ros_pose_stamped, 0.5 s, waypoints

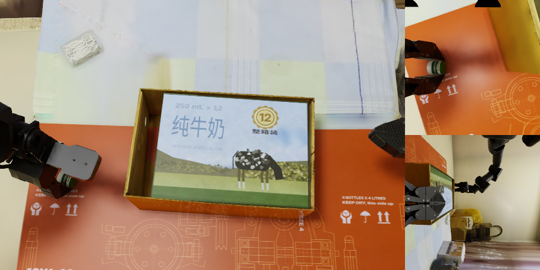R 373 -268 192, 17 99 2, 99 -17 0, 0. L 337 288 16, 0 0 -100, -95 33 0, 30. Camera 160 -2 845, 31 2 -95, 1 -100 -2
right_pose: {position: {x: 0.3726, y: -0.2676, z: 0.1916}, orientation: {x: -0.536, y: -0.453, z: -0.545, w: 0.459}}
right_gripper: {position: 0.0000}
left_pose: {position: {x: 0.3369, y: 0.2879, z: 0.0163}, orientation: {x: -0.580, y: 0.814, z: 0.002, w: 0.000}}
left_gripper: {position: 0.0295}

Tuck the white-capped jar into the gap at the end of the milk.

right_pose: {position: {x: 0.3728, y: -0.2674, z: 0.1912}, orientation: {x: -0.536, y: -0.454, z: -0.543, w: 0.461}}
left_pose: {position: {x: 0.3371, y: 0.2864, z: 0.0431}, orientation: {x: -0.581, y: 0.814, z: 0.001, w: 0.000}}
left_gripper: {position: 0.0000}
